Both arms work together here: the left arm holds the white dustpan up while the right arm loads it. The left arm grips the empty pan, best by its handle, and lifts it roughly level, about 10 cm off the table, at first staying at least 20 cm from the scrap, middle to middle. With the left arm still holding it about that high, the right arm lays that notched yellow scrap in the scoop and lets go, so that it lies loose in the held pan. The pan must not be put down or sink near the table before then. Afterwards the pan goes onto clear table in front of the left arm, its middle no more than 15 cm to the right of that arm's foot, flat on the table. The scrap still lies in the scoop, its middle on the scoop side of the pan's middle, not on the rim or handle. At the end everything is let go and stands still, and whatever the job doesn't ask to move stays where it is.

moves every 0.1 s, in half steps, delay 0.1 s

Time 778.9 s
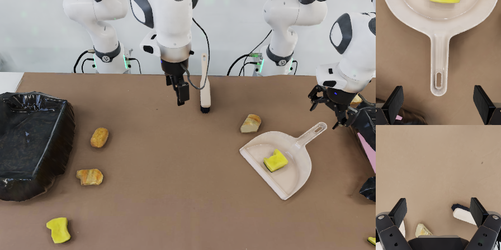C553 R490665401500600500461500592088e420584498 L610682392500600501443499582087e612583507

L502502496
L500502496
L500502496
L500502496
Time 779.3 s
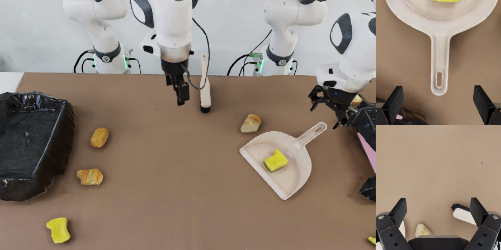C553 R490665401500600500461500592088e420584498 L610682392500600501443499582087e612583507

L500502496
L500502496
hold
hold
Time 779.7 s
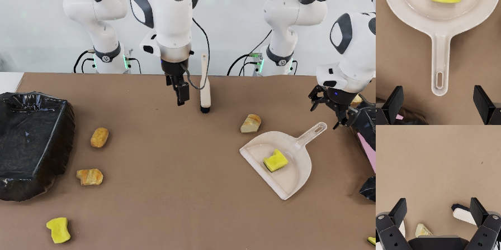C553 R490665401500600500461500592088e420584498 L610682392500600501443499582087e612583507

hold
hold
hold
hold
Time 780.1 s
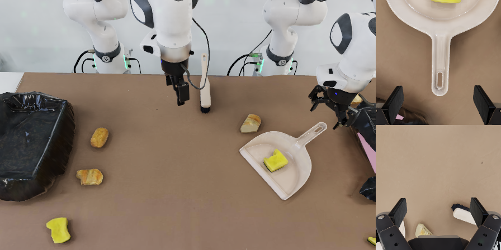C553 R490665401500600500461500592088e420584498 L610682392500600500442499582087e612583507

done
